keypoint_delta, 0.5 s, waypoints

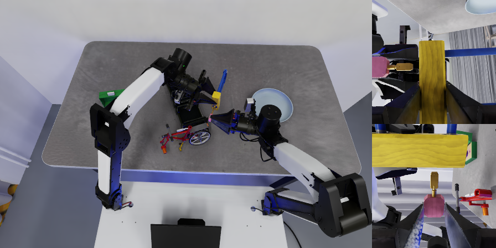R 92 630 347, -96 8 28, 10 99 3, 21. L 99 600 409, 87 40 -31, 36 -7 93, 26. Camera 852, -1 89 46, 100 1 0

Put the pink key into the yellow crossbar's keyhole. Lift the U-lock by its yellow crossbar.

R505500514504520502500478501 L500500500491502476510498524
